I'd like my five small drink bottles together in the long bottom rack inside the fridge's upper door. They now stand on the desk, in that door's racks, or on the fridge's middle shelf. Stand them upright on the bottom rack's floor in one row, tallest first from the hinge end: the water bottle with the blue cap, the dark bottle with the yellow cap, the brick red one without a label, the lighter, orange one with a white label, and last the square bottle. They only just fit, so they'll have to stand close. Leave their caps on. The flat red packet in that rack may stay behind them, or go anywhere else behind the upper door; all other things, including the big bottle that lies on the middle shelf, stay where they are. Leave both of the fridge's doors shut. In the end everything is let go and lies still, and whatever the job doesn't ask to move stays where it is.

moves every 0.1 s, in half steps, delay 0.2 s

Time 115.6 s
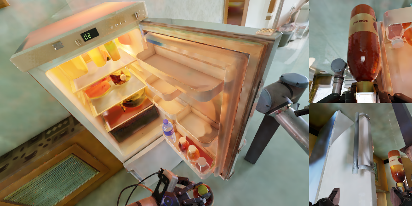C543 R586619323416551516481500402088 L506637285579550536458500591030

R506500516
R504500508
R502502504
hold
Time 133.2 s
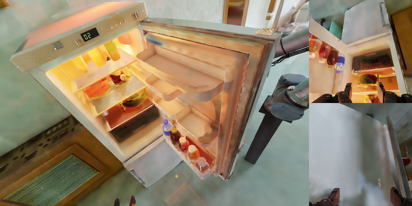C543 R539654363454550427585500447088 L442627279494550586400500493048

R475500483
R474498482500500500466
R472496484500500500481
R474496485500500500493
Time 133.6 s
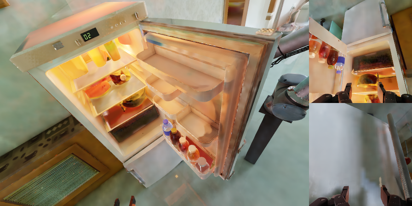C543 R536655361454550427585500447047 L442627279494550586400500493048

R477496487500500500493
R481498489
R482498490
R484498491
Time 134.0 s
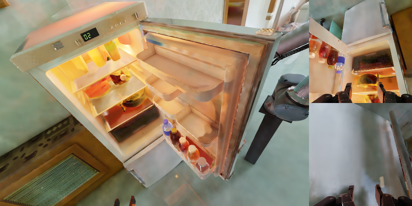C543 R533654359454550426585500447040 L442627279494550586400500493048

R484498491500502500500
R482498490500504500500
R484498489500506500500
R480498486500508500500
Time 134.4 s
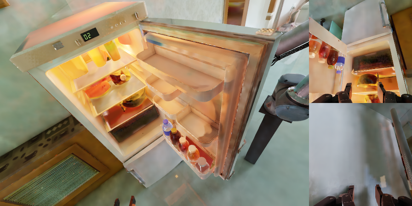C543 R532654358454550426585500447040 L442627279494550586400500493048

R481498485500510500500
R478500480500510500500
R474500477500512500500
R471500475500514500500
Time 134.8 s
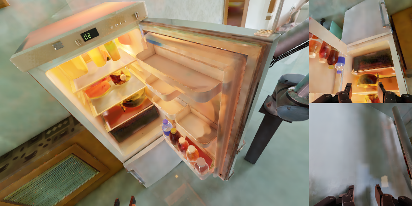C543 R529654356451550428583500444040 L442627279494550586400500493048

R468500473500516500500
R464500471500516500500
R462498471500518500500
R460498473500518500500
